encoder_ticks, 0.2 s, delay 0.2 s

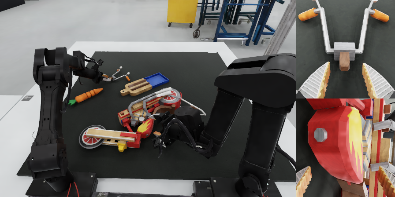R joints 53 104 14 65 0 -86, 224 -6 57, 58 70 -42, 32 29 90, 74. L joints 12 150 117 -24 47 47, 599 287 34, 50 -64 -58, -77 -63 3, 37. Camera -195 -3 566, 75 4 -66, 4 -100 -1
2648,3228,2203,2792,2053,1066,74,2180,3752,3378,1778,2586,2582,37

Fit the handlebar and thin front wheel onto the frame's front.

2653,3232,2206,2810,2057,1070,74,2162,3773,3408,1794,2561,2563,36
